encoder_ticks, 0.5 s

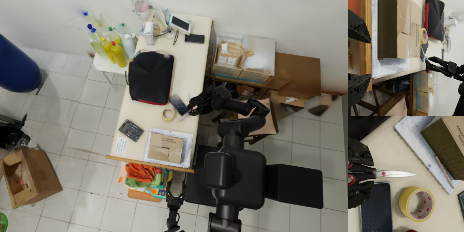R joints 45 -24 -47 -146 13 47 84, 220 -389 58, 36 35 -87, 70 -71 0, 31. L joints 14 88 -19 -138 43 1 -32, 238 73 106, 0 -88 -47, -100 0 0, 62. Camera 272 34 1415, 4 -27 -96, -99 -16 0
2556,1774,1517,386,2197,2578,3006,31,2211,3051,1837,482,2534,2058,1679,62

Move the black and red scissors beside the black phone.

2599,1799,1616,360,2222,2555,2919,0,2211,3051,1837,482,2534,2058,1679,62
